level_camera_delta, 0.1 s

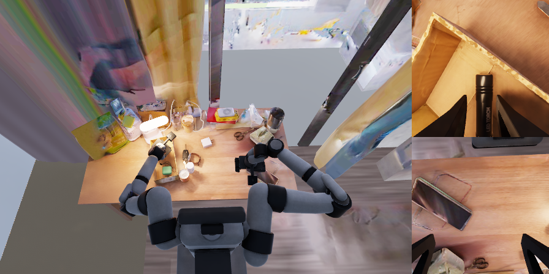R 184 1111 464, 0 100 -2, -100 0 1, 89. L -260 1299 687, 12 88 47, 74 23 -64, 30. Camera 1344, -2 86 51, 100 2 0

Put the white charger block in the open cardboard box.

L504466498500503500501
